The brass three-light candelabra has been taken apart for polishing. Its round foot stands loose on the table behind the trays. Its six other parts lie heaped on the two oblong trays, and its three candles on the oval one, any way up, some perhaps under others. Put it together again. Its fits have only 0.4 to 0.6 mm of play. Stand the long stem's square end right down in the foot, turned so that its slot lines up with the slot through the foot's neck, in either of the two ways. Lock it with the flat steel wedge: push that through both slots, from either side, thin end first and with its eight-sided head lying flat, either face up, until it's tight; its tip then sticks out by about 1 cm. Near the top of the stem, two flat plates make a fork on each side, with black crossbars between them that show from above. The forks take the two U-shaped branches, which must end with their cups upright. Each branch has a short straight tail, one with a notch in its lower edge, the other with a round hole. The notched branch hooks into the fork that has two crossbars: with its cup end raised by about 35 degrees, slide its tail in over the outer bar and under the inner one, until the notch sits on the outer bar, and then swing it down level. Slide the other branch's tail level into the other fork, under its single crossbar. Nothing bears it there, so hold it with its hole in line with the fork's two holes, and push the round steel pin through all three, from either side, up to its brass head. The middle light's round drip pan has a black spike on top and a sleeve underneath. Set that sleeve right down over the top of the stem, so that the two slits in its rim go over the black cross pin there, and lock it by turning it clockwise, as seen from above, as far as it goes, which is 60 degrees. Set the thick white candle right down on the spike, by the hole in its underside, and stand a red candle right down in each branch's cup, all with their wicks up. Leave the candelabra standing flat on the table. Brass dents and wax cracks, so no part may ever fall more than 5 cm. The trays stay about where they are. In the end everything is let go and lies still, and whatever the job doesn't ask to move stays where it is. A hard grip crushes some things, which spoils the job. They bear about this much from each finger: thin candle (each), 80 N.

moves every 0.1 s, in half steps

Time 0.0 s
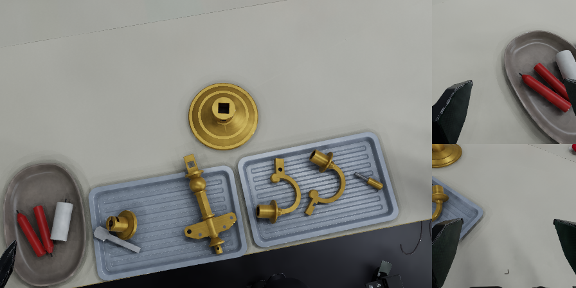C577 R586679298431551552565509576082e599657232 L422687260517553583598503479082e450661192

R474504505 L520490510500508502460
R451508508502500498500 L539480520502518502460
R426510511 L559472529501526504462
R416510511502498498500 L567470532501530504481
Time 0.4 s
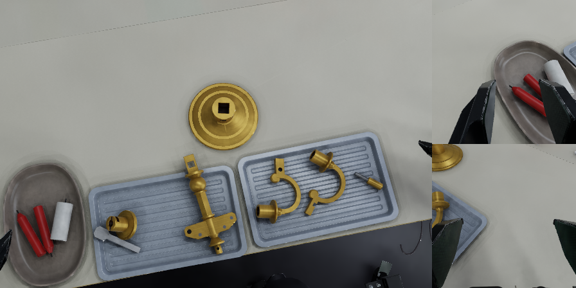C577 R578680299432551553565507576082e597659231 L428683263523553582595505470035e449660193

R416510511 L569468533501530504492
R414510511502496500500 L567470532501530504500
R414512511 L567472530501530506500
R412514510502496498500 L570472529503530507500
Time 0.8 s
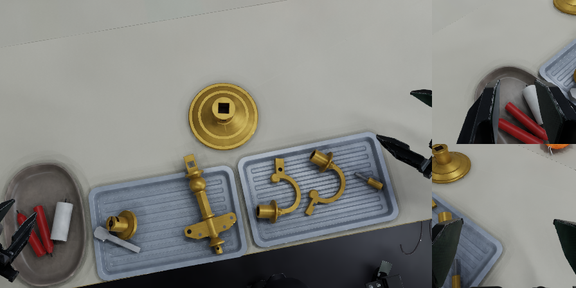C577 R564682302432550553564506576082e595663233 L439678269536553577588509453031e448659195

R440510506 L547482518501520504500
R440510506 L548482516501520504500
R433512509 L554480517501522506500
R414514511502498498500 L567474522502528509500
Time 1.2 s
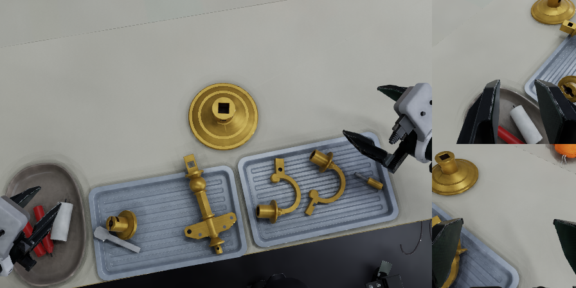C577 R553683304432550553564505577082e591666237 L449674273545553572580512441031e446657198

R442512504 L546484516501518506500
R442512504 L546484514503520507500
R435512509 L552482515503522507500
R418512512502496498500 L562476517504528509500
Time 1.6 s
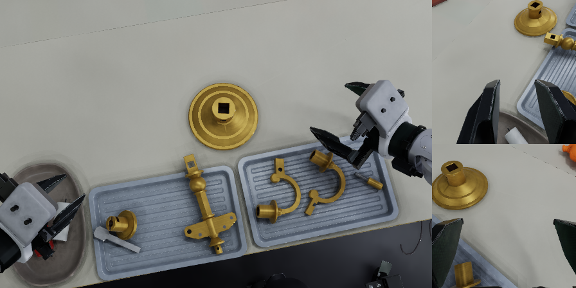C577 R542685306432550553563504577082e586670241 L458670275552554566571517431031e445656202

R427514509 L571476515504530511500
R433514507 L575476513505534513500
R450510504 L562482509504526511500
R471508502 L562486507503528513500
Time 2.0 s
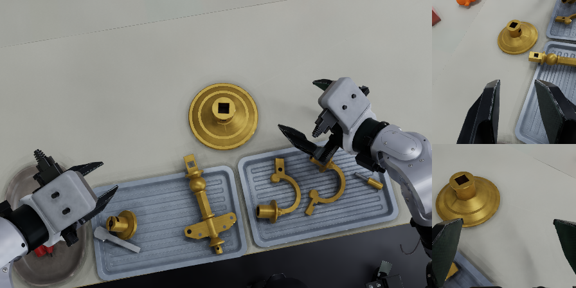C577 R532687307431550553562503578082e581672245 L470666278560556558555524420031e443653207

R488504500 L568484506503530515500
R492500500 L552486505503524513500
R492496500 L553492499503526513500
R492496500 L561490500505530515500
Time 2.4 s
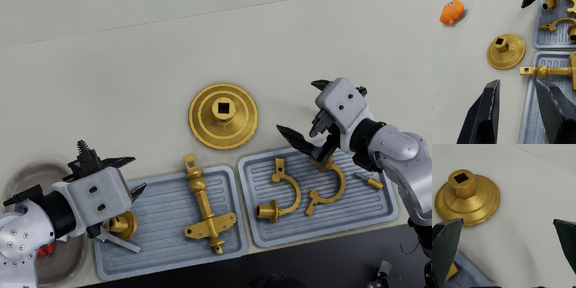C577 R532687307432551553563503578082e580672245 L478663278564558551542529414031e443651212

R492496500 L574486499508538522500
R494498499 L571496494507538524500
L563504491507536526500
L561504490507536526500
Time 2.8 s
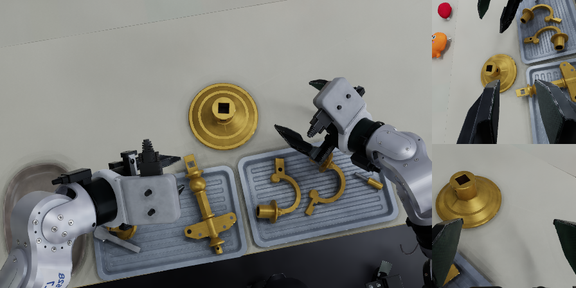C577 R531687307432551553562503578082e580672246 L493660277567564537512540409031e443647223

L555506491509536526500
L551510490509536526500
L545516489508536528500
L543518488510536529500
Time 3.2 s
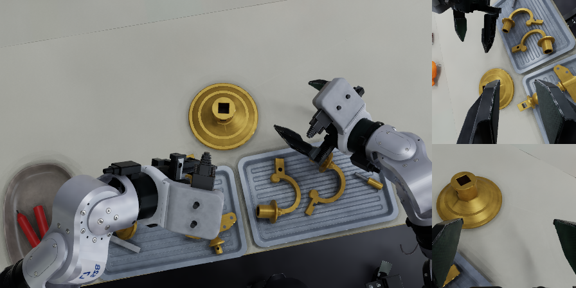C577 R531687307432550553562503578082e580672246 L503661275564573525485544412031e446646231

L535522489512534529500
L531524490512534529500
L524526491512534531500
L520528492512534531500
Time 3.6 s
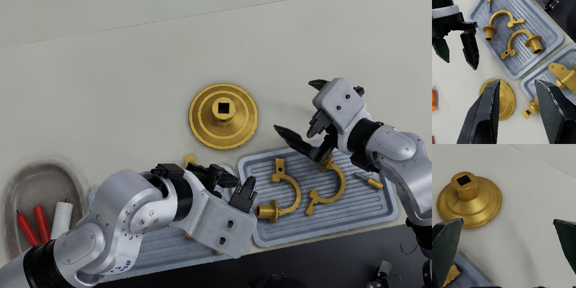C577 R531687307432550553562502578082e580672246 L509665271556581517459544420031e449644237

L512534492514534531500
L507536495514534531500
L500540498514532531500e510480518
L496542499514532533500e511478517
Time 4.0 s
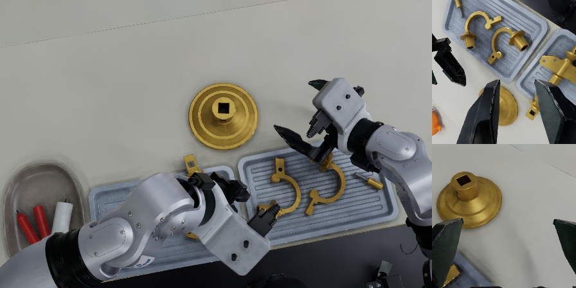C577 R531687307432550553562502578082e580672246 L510672269543590512436539435031e452643241

L487548501514530533500
L485550501512532533500
L476552507513530535500
L471552512513530535500
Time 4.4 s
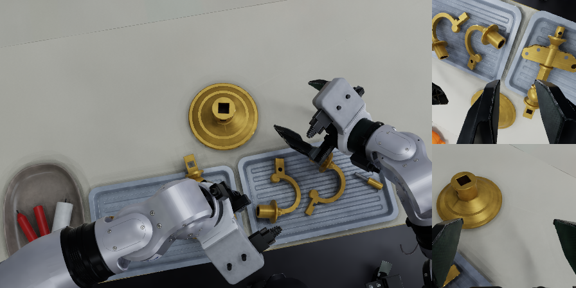C577 R531687307432550553562502578082e580672246 L507681268527596510418528450031e453642242

L477536512511520525500e506484509
L479530514510516520500e504482509
L481528514509512518500
L481532512507512518500
